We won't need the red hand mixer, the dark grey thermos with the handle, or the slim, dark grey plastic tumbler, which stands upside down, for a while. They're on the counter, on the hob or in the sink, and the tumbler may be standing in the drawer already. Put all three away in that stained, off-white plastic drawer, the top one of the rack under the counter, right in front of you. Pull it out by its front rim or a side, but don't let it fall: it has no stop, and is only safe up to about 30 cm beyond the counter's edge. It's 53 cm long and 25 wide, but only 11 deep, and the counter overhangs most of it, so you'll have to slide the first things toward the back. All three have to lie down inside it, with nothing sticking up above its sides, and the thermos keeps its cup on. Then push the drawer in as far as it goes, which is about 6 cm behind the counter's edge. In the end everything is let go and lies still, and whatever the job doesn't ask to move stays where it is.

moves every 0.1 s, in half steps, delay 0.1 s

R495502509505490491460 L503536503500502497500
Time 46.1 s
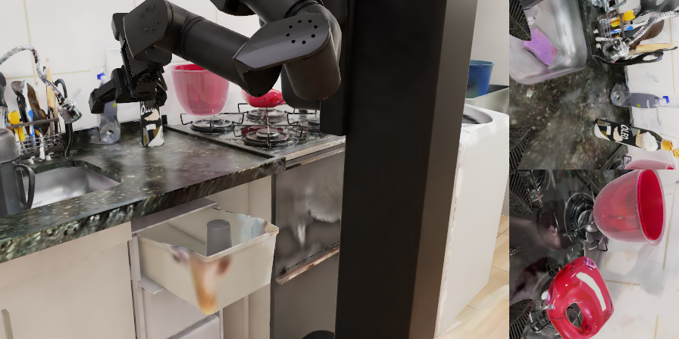C518 R539558682424557531537500593095e593549587 L426559528462557573588499547095e522520439

R492506516511482483460 L507574504498506496500
R486508527519470471462 L532610505494506492500e478466467
R482512534524462465476e571454571 L550626508488504493500e474462463
R483510540526460462493e569446580 L587620499481500492500
R489514538524460458500 L609602494478496495500
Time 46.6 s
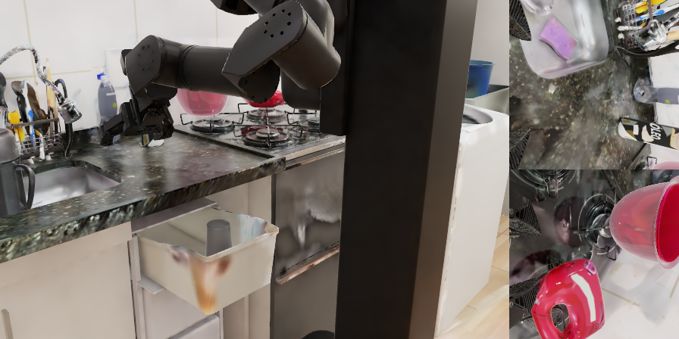C518 R534560688432570522508478597053e602543598 L433583528464565567589502546095e521513434

R485512540525460461500 L628580486483492496500e532430483
R484508541526460462500 L634568478485488496500e528420479
R487508541525460463500 L641568461486488491500
R487508541526460465500 L639564457490488490500
R488508542528460463500 L630568446492484488500e515448494
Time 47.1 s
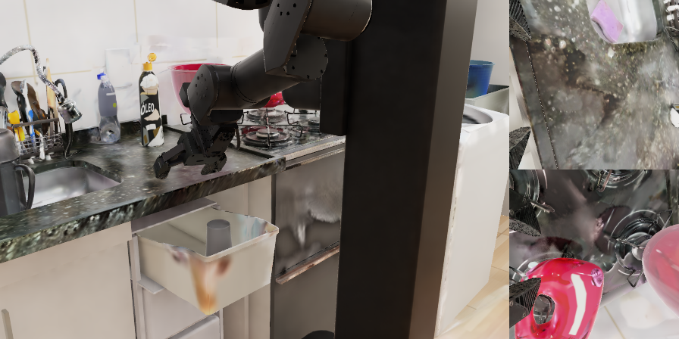C518 R531564698452586518463461584053e608529616 L463600521458573554584507554095e528499432

R490508541526458465500 L625568442495482488500e500462490
R493504541528458466500 L625568440496482486500
R496504543528460466500 L623570435497480485500
R495504540527458468500 L594556445497480487500e502498501
R497502542528458469500 L572542456498484490500e484506492
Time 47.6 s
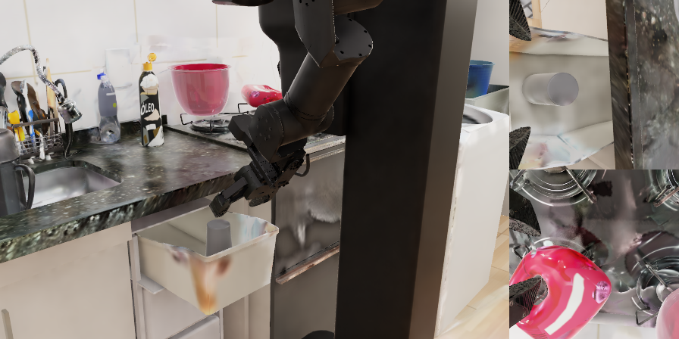C518 R528567706471592525423462552053e607517629 L491617506457579543572501569095e533492433

R498502543528458469500 L538518485501496496500
R498504540527458470500 L515508497
R499502546526458472500 Le469508485
R499502546526456472500 Le461510481
R496502551526456472500 L502498504
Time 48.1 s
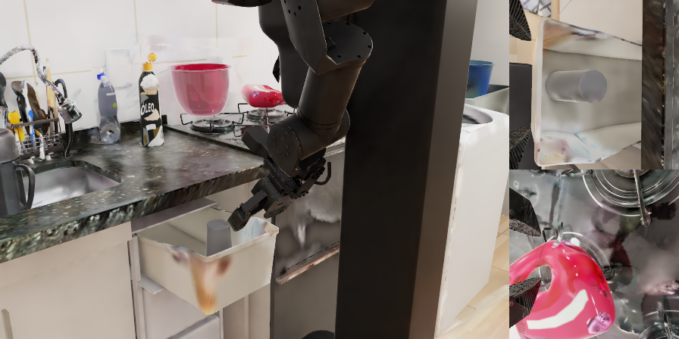C518 R528570716484591539402479508053e601509638 L495619504457580543571500571095e529494431

R495504556524456471500
R490506559519462477500
R483508558515468481500 Le472506487
R486502535508484491500 Le473506488
R487494510
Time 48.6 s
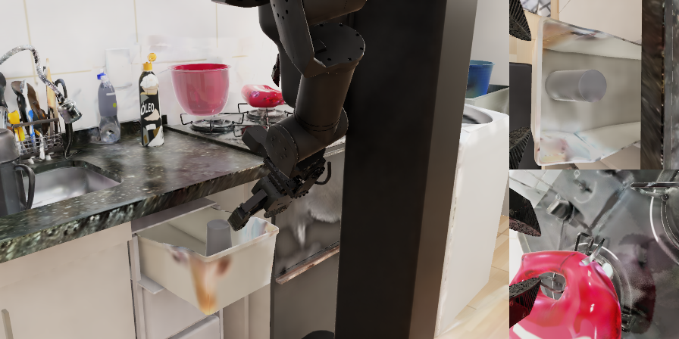C518 R528573729489587548403501476053e593505643 L495619504457580543571500570095e525494429

R493494502
hold
hold
hold
hold
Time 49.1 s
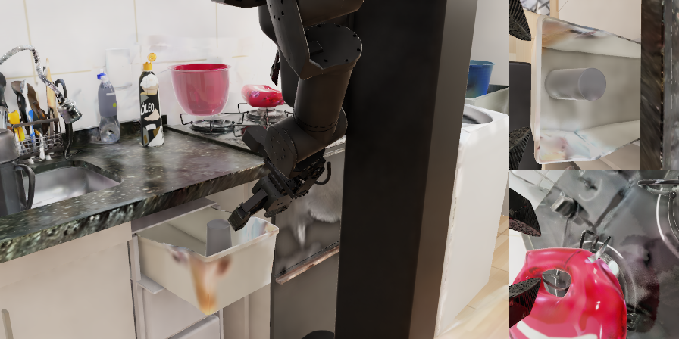C518 R527573729488587549403501476053e591505644 L496619504457580543571500570095e524495429

hold
hold
R495522509 L486534517500500500462
R491544521500498500500 L471566536500500500462
R487554523 L461576548500500500466
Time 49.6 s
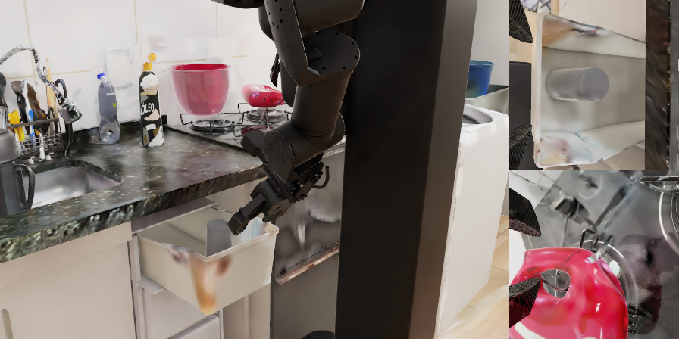C518 R526577732488587549403501475053e588506644 L493625507458580543571500570077e524501431

R487550525500498500500 L459574549502500501481
R488540521 L473556532498500499495e478564521
R492528516 L487542515495500496500e474542510
R495512509500500503460 L512520492494502492500
R497502503499500502460 L527506473490500490500
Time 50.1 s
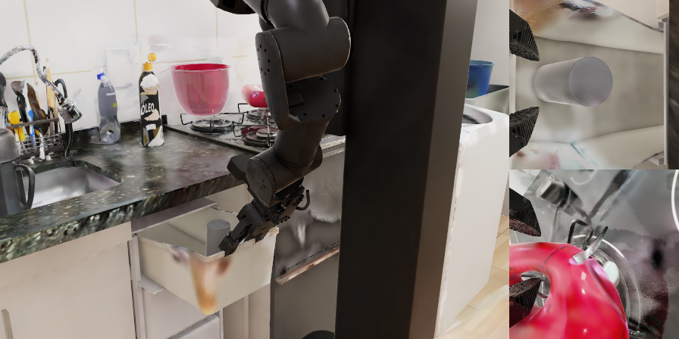C518 R524586736487587548404500473045e581507645 L488638513460582541571500571058e521514435

R500498503500500500460 L534502465480500481500
R499498502500500500466 L532504464472502474500
R497498500502500501466 L524502471465502466500
R497498500502500501466 L518500478461502460500
R500474500 L516494477467502468500
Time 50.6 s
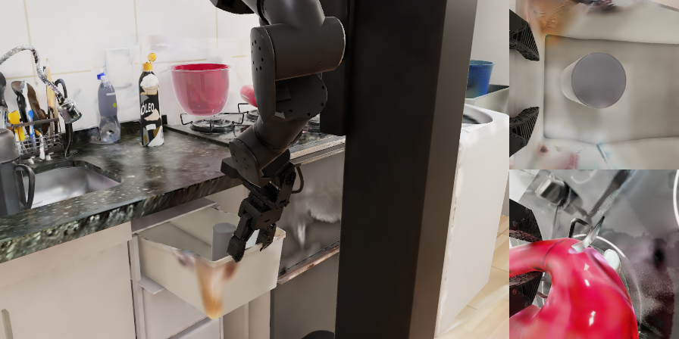C518 R524586736487587548404500473036e581507645 L498639504486598516571499570058e519515434

R502448501 L518492476475500477500
R498434509 L543496450481498485500e500500500
R494426516 L562496434488500490500e499466476
R494450513 L582498412489502488500
R495472512 L593498409489502488500
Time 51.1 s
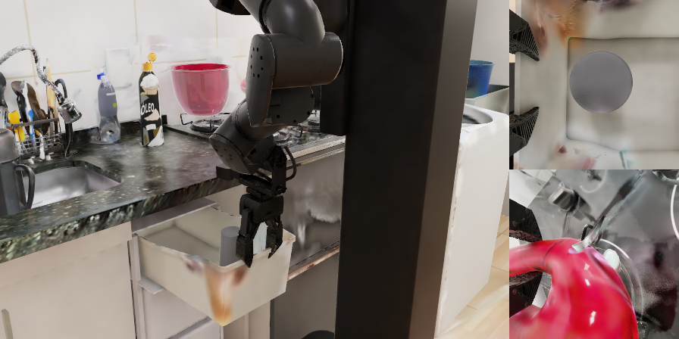C518 R525577735488587547404501473036e582505646 L507637493498600502570500571058e519516435

R496486507 L574496429490502490500
R496486507 L557496446494502492500
R496486507 L530498473
R496486507 L522500479495500496500
R498488506 L517500486
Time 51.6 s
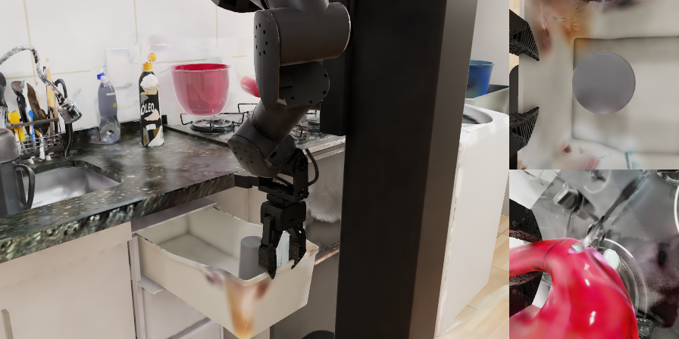C518 R524576735487587548404501473036e583504646 L516637485500600499570500571058e520509432

R499492504 L517500486
R500496503 L516502487
L516502487
L516500487
L516500487
L516500487
L516500487
L516500487
L516500487
L516500487
R504498464495488496490 L513498490
R510498428491478492490 L509498492
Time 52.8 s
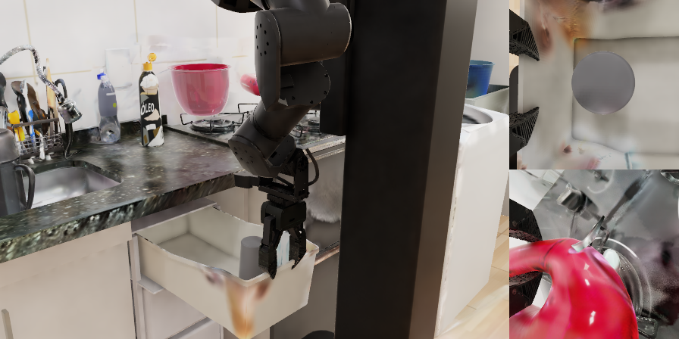C518 R524575734486587547404500471036e586504645 L516637484501600499570501571058e520509432

R521502390489468488490 L512496489
R529504371487464484490 L514494486498502496500
R522504360487464484490 L518492481
R515504362489466485490 L519492480495502496500
R501506361490470490490 L517496483495500496500
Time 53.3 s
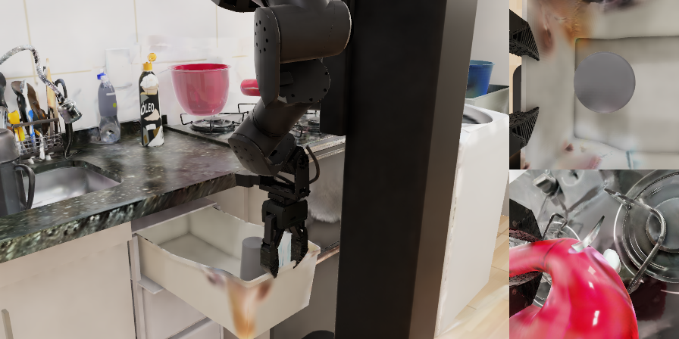C518 R526573701482593532418504443036e599501642 L517635483502600498571500571058e520508431

R489508362492476491490 L516498487
R470512364492480494490 L516500487e489498494
R453514368493484499490 L516500487e489498494
R435516374495490503490 L513500487
R424518372495492506490 L513500487
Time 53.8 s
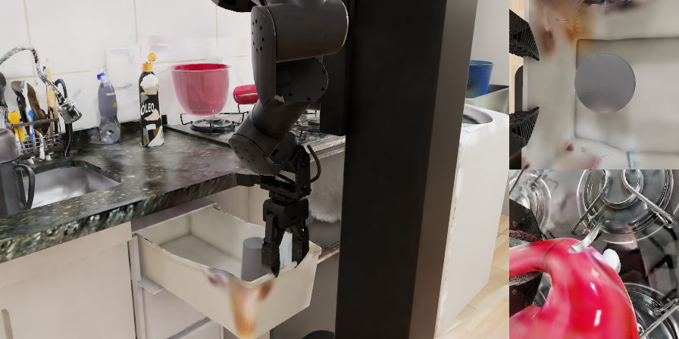C518 R516573670480594526427503432036e603504639 L517635483502600498570500571058e519507431

R414520375495494506490 L513500487
R410518377495496509490 L513500487
R403518379495498512490 L513500487
R402518380497500510490 L512500489
R400522376495500509490 L512500489
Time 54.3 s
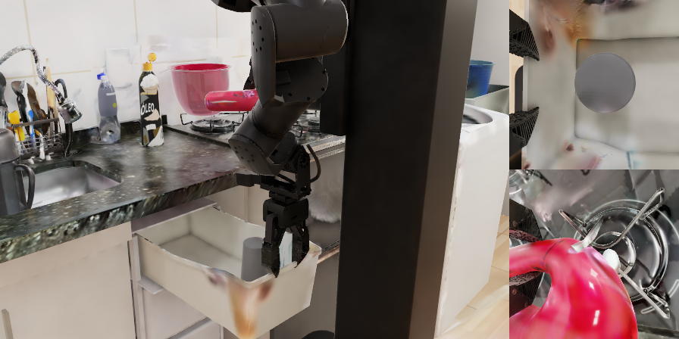C518 R494577644473593527426498433036e591520634 L517635483502600498570500571058e519507431

R398520375495500512490 L512500489
R400520376498502512490 L512500489
R403526376498504509490 L512500489
R405532370496506507490e406556435 L512500489
R408532373501508506490e407546431 L512500489
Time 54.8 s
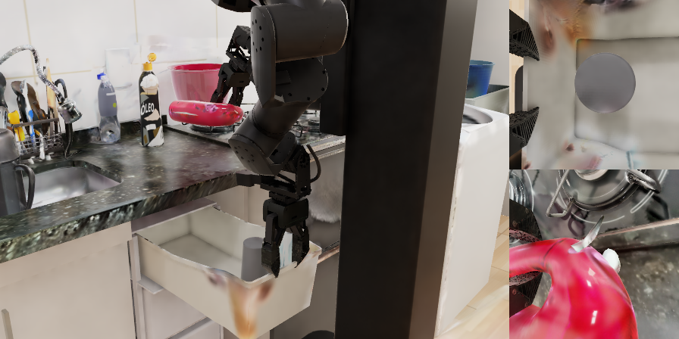C518 R470582617467590529422492438036e571538620 L517635483502600498570500571058e519507431

R414534372506508502490 L512500489
R419536371506510499490 L512500489
R448552403 L512500489
R474568440500498497490 L512500489
R497558479e493500496 L512500489
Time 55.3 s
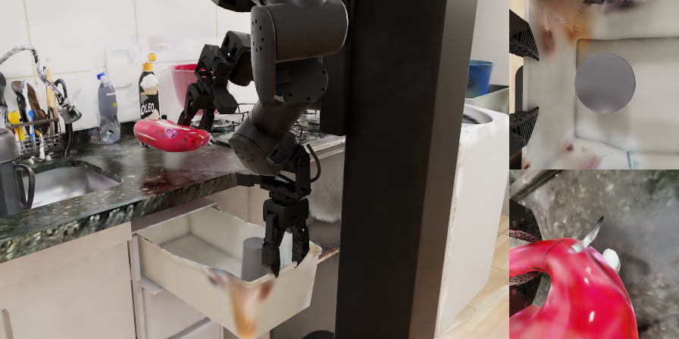C518 R454594596469588536417494444036e553545605 L517635483502600498570500571058e519507431

R501536483e495494509 L510502490
R496510492 L510502490
R500504497 L512500489
R499500492 L512500489
R499500492 L510500490
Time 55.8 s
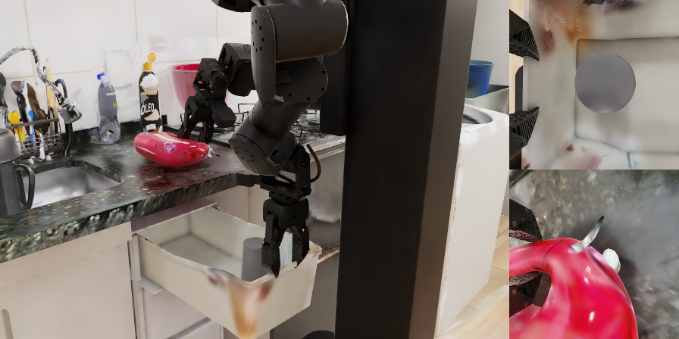C518 R454598595470588536417495444036e553545605 L518635483502600498570500571058e519507431

R499500492 L510500490
R499500492 L510500490
R499500492 L510500490
R498500493 L510500490
R499500494 L510500490
L510500490
L510500490
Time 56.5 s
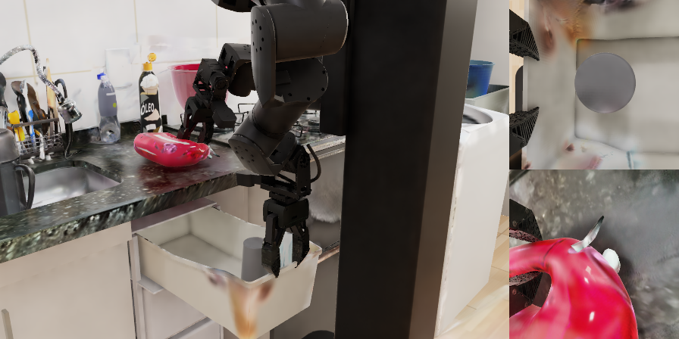C518 R454599594470588536418495443036e552545605 L518635483502600498570500571058e519507430

L510500490
L510500490
R498500499500500500518 L497484503
R498500499500500500518 L486466514
R500500500500500500515 L477424531506502499495
R506506505501502498507 L474392541512502502495
R514486496e499492517 L479404573528506497500
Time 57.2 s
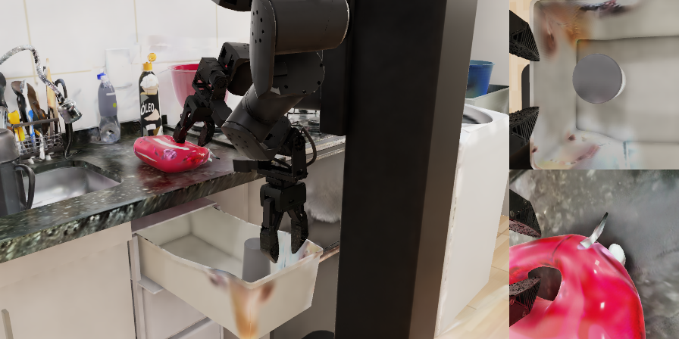C518 R453597594469588536418494443052e552545606 L517621487505600499572497570054e517504429

R520464485e498490522 L481432608545510496500
R529438490 L471442621549512494500
R541430497 L468440624549512488500
R567442542500506500500 L446434622543510489500
R588458585500508500500 L433430616536508491500
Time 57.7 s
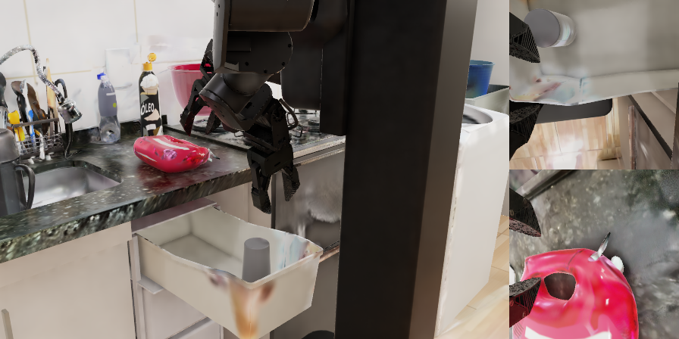C518 R462583593469588536417494444052e558542612 L513605515519591537574462555053e504501425

R600468611501510498500e603462580 L418424609532506495500
R603468611501510498500e607450578 L408420603527506499500
R602466612503510500500 L405424600519506505500
R602466612504512498500 L398428602515506513500
R605466612504512498500 L413442597509504515500
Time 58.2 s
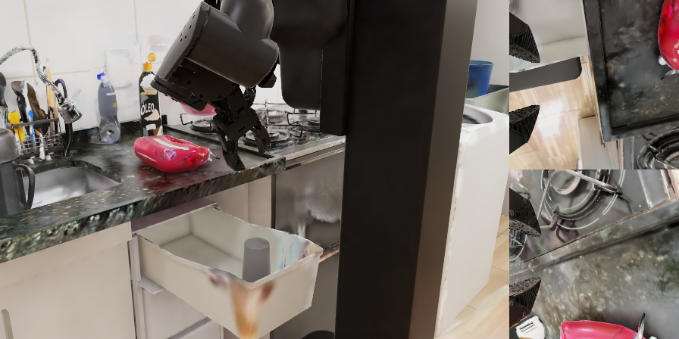C518 R487574620472588538413493452052e583529628 L497586539527581551574448543053e489518432

R604464609503510497500 L424456585503500518500
R603466605503510497500 L442462589499500520500
R595468602504510498500 L444466594498500522500
R573478575505508497500 L435470610494496529500
R551486552504506495500 L427474624492492535500
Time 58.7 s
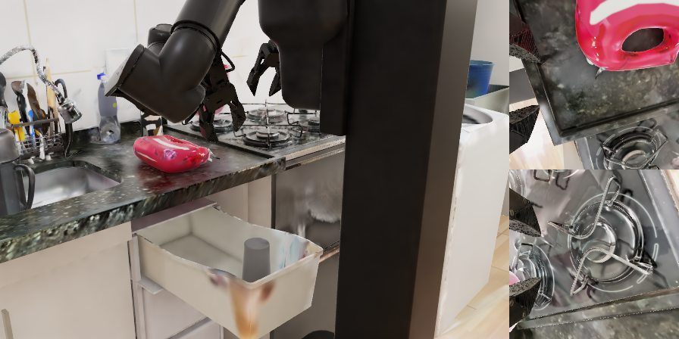C518 R508566643475588540409493458052e606507636 L479579559509588546581467548053e461531454

R525496520 L426480631494488539500
R512500510 L419490627493484543500e359458661
R504504501 L430504603494486539500e347412636
L420518584494484542500e370396629
L448510551498492527500e430434582
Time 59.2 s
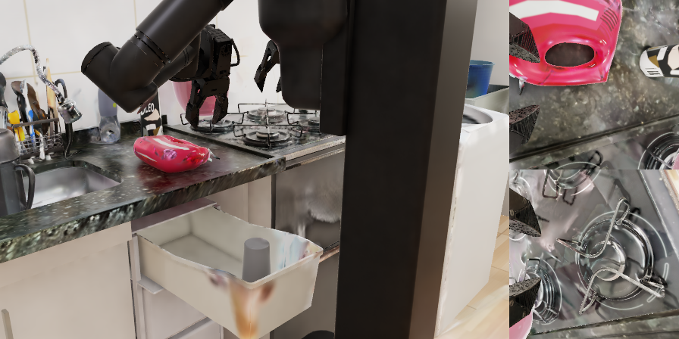C518 R511565645476588540409494459052e611500637 L463581585476590537579496561053e439532485

L478496521501500511500
L495492509
L498494506
L501494506
L501494506
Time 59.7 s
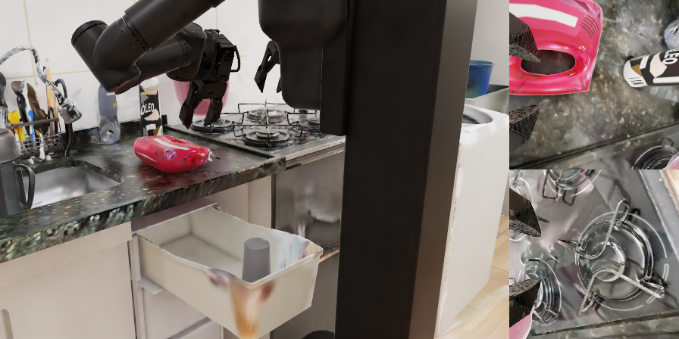C518 R511566645476588540409494459052e611500637 L460581587471589537579500561053e432525492

L501494506
L501494506
L500496503
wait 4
L495516506
L490532512
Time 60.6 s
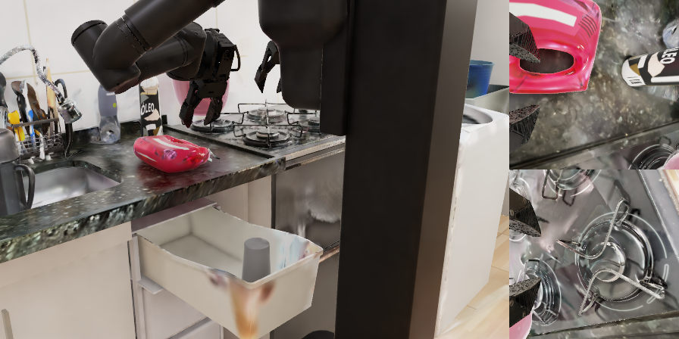C518 R511566645476588540409494459052e611500637 L459581589471588538579499562053e432526493

L484558516
L483574520497498500500
L484572516
L489560514
L490544510
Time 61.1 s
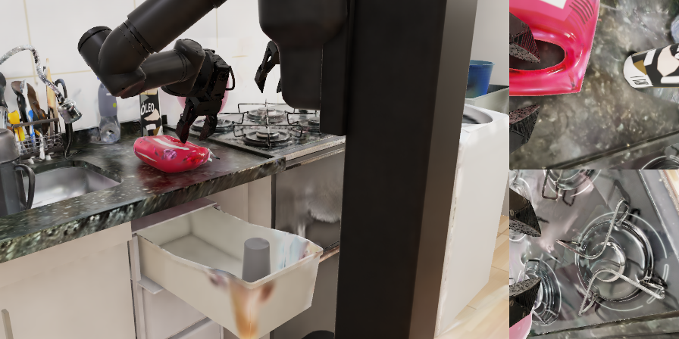C518 R511566645476588540409494459052e611500637 L455595594471588538578499563053e434528495

L492534506
L499520502497502500460e496496507
L501508498497500500460e495494506
L500500500500500500460
L498502499500500500466
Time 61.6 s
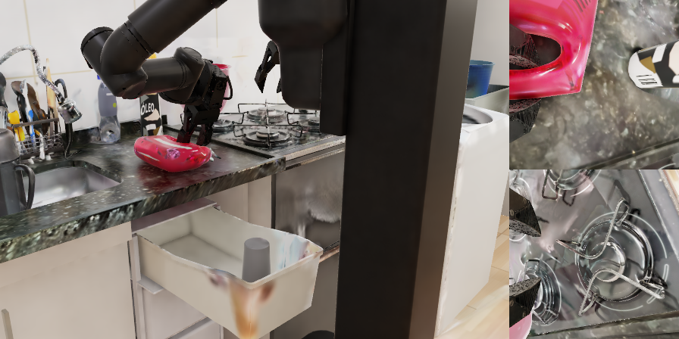C518 R511566645476588540409494459052e611500637 L454600595471588537578500562035e434528497

L498502499500500500466
L500502497499500502466
L500476497
L498450499
L496436507
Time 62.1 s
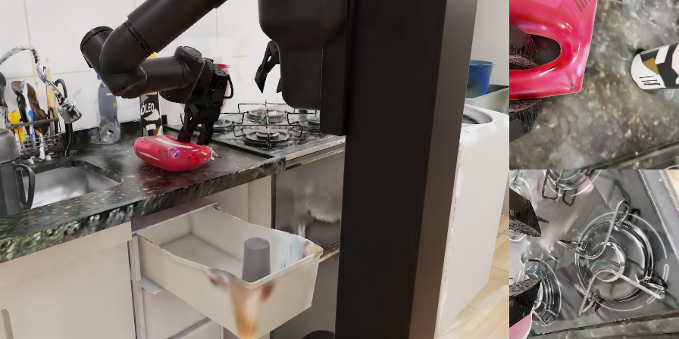C518 R511566645476588540409494459052e611500636 L455597593472589535578501562035e433527497

L491434514
L494460508
L495480509
L496492505
L496492505
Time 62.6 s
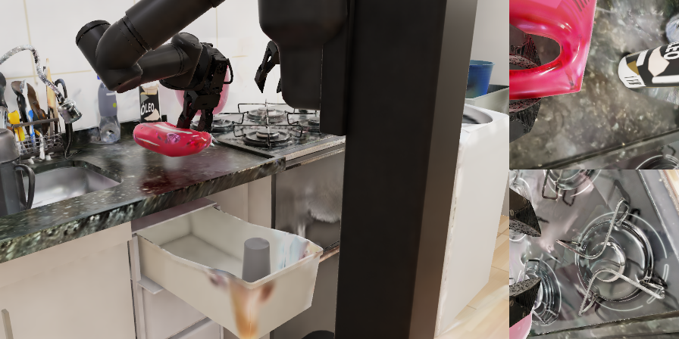C518 R511566645476588540409494459052e611500636 L454589594471589536578500562035e432525497

L496492505
L496492505
L496494505
L497496503
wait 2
L516492474501512496490
L535484448502524488490
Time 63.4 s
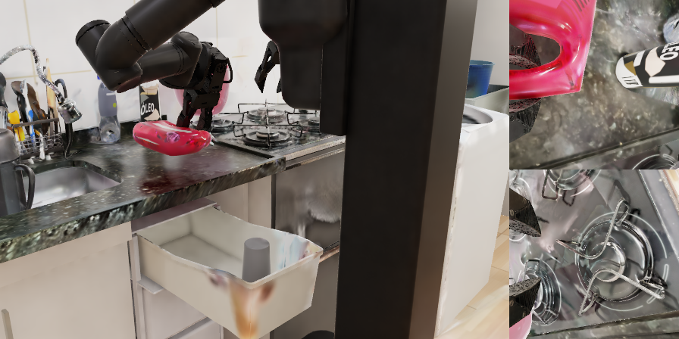C518 R511566645476588540409494459052e611500636 L456588593473589538580499559035e431522493

L556476414500538482490
L569468391499546479490
L571464382499546479490
L568460385499546479490
L570460384498544477490
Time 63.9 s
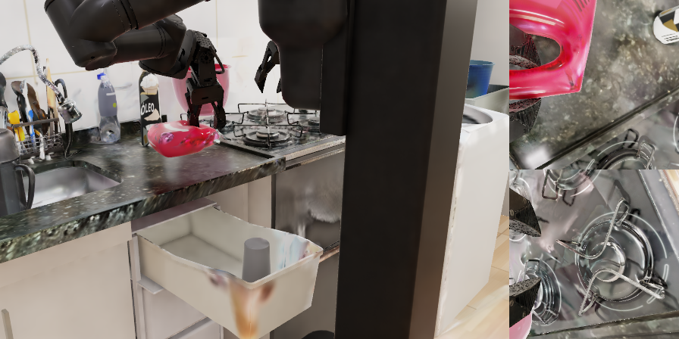C518 R511566645476588540409494459052e611500636 L473580567508591542595481523035e427508472

L568460385498542477490e515432416
L571464385495540478490e519436427
L575468383492538475490
L579476381490540471490
L578482383490540471490
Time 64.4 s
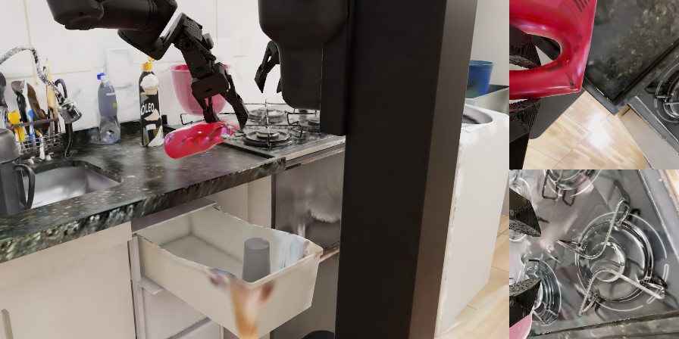C518 R511566645476588540409494459052e611500636 L493571537542586528591460487035e430493455

L580502387489536473490
L589518389486536470490
L583552405486532470490
L576576420490528471490
L553598448495520481490
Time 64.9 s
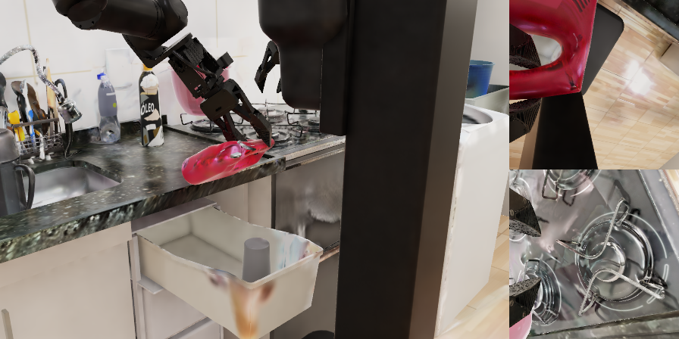C518 R511566645476588540409494459052e611500636 L508585513564577505573442462035e433495451

L545604464497516485490
L520602491505512494490e523574506
L507594504510510500490e526562500
L491584521515506507490
L481576529520506511490
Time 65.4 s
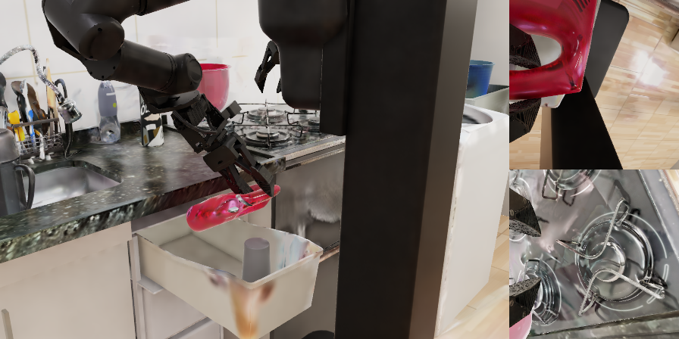C518 R511566645476588540409494459052e611500636 L507609515561579506570449450035e436508453

L468574536526506519490
L465574536529506524490
L469578529530504527490
L475582524527504527490
L494592511519502521490
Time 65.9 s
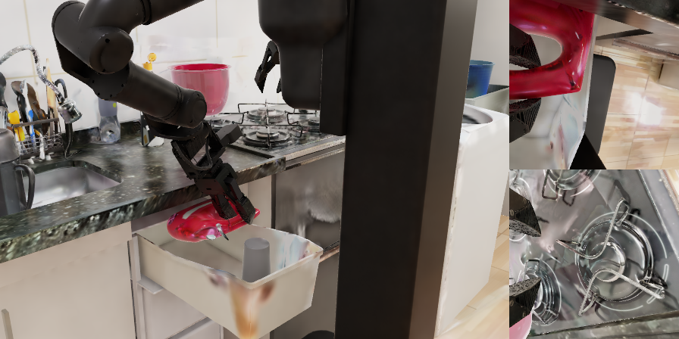C518 R511566645476588540409494459052e611500636 L493629527538588527577486437035e440515454

L508598506517500514490e543558504
L513602500512500510490e549562507
L514602496506498508490
L513590497
L513576497
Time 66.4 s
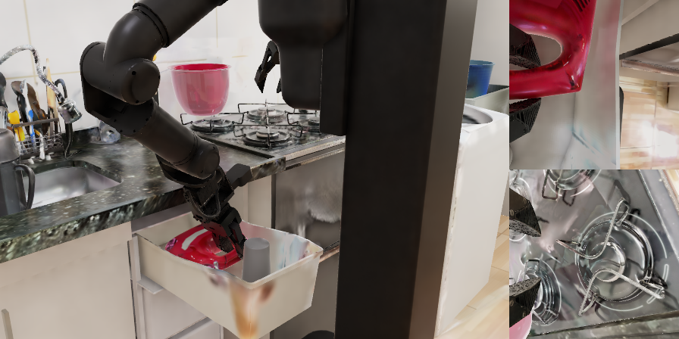C518 R511566645476588540409494459052e611500636 L491654530528589537578502437035e449528457

L511552493
L512534492
L513514497
L513504497
L513500497
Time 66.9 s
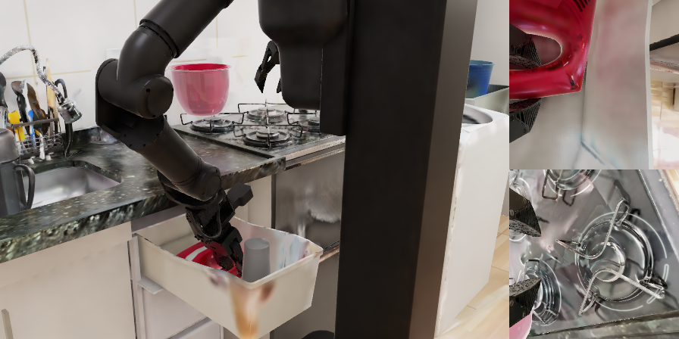C518 R511566645476588540409494459052e611500636 L491662530527589537578502437035e452533460

L513500497
L514498499
L514498499
L510498498
L508498499
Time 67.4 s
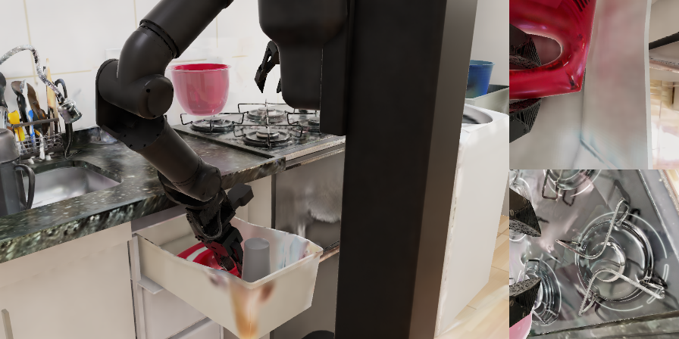C518 R511566645476588540409494459052e611500636 L492662530528589537578502437035e452534461

L506500499
L504500498
hold
hold
hold
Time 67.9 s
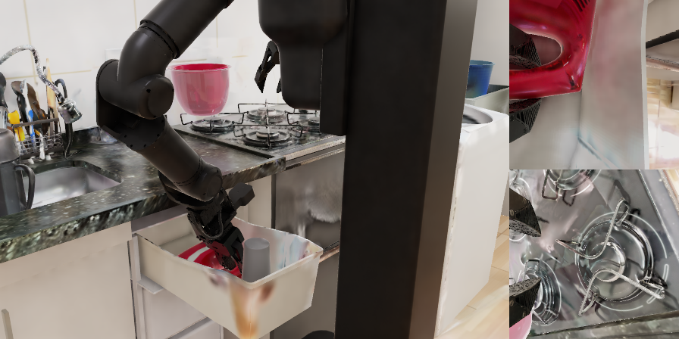C518 R511566645476588540409494459052e611500636 L493662530529588537577501437035e452534461

hold
L498500499502500501521
L498500499502500501521
L500502497500500500518
L496504492497500500508
L497504495
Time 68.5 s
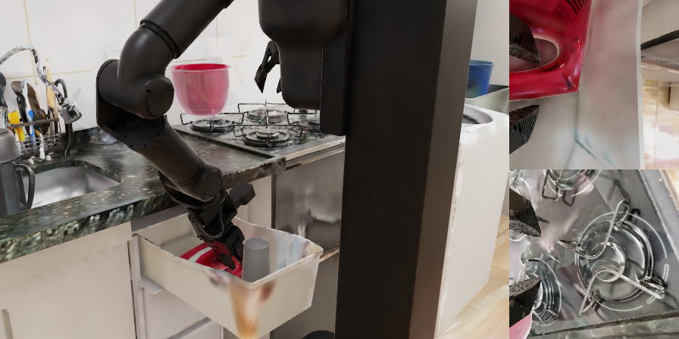C518 R511566645476588540409494459052e611500636 L493662530529588538577502437054e452534460

L498502496
hold
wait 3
L491500505505500504500
L484498513506500508500
L472496524511500515500
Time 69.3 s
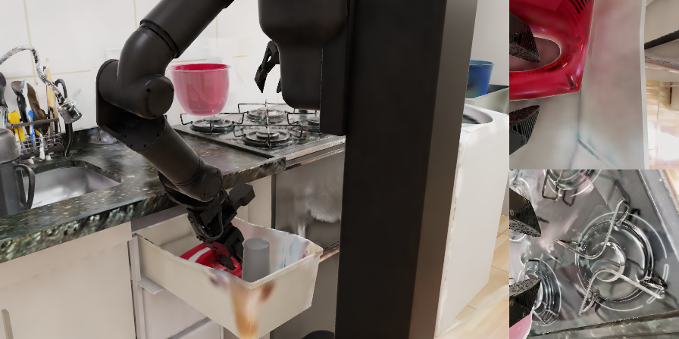C518 R511566645476588540409494459052e611500636 L492662530527588539577504437054e452534460

L465492533516500518500
L461490538519500521500
L459490541522500523500
L460490542521500525500
L461492541519498524500
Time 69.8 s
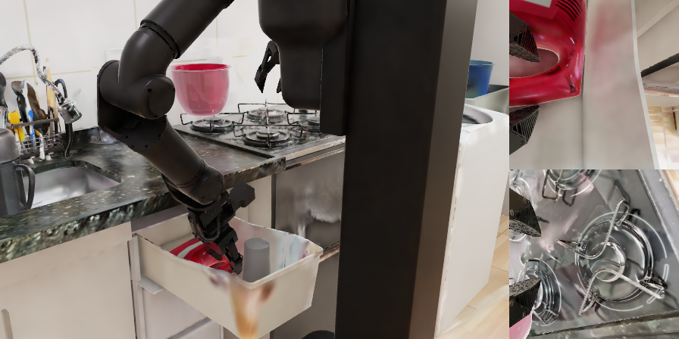C518 R511566645476588540409494459052e611500636 L481660539509584553574530439055e453534460

L460492542519498521500
L457494540518500522500
L454492543518500522500
L453492544518500522500e519516508
L454494540516500518500e518516507
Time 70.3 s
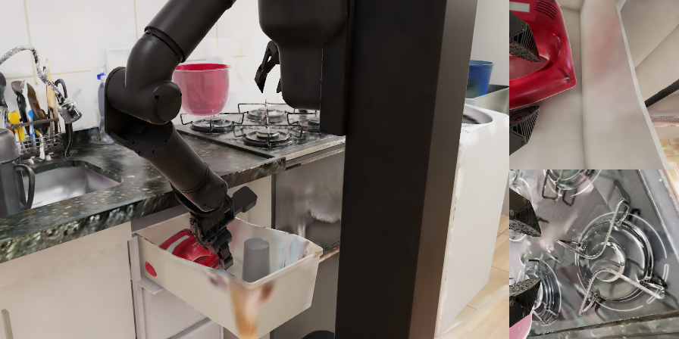C518 R511566645476588540409494459052e611500636 L472658550495575566565553445055e456537462

L456496531513496516500
L464496525510498513500
L471496523507498511500
L477496515505498507500
L482496509
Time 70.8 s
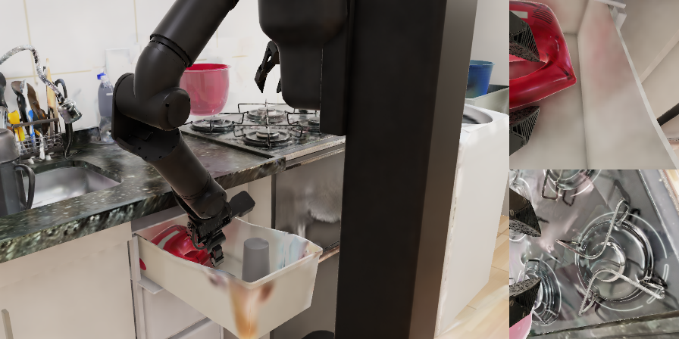C518 R511566645476588540409494459052e611500636 L467657555488569571561562450056e459540464

L486498507
L486496507
L488496505
L489496504
L493498502
